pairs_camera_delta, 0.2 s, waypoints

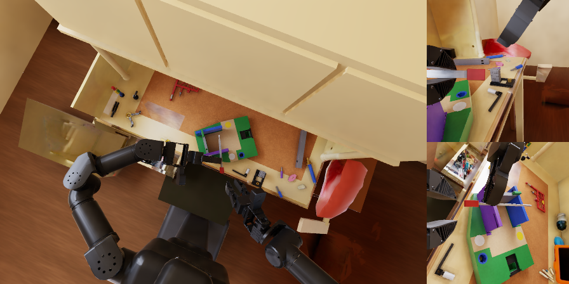R 83 183 926, -38 -54 75, 91 -10 39, 31. L 26 86 968, 89 16 43, -43 -2 90, 12. Camera 1126, 0 -12 -99

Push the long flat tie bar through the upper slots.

R: position x=-5 y=-5 z=+3 rotation rx=-0.5 ry=-0.8 rz=-0.5 grip=+1 | L: position x=+0 y=+0 z=+0 grip=-12
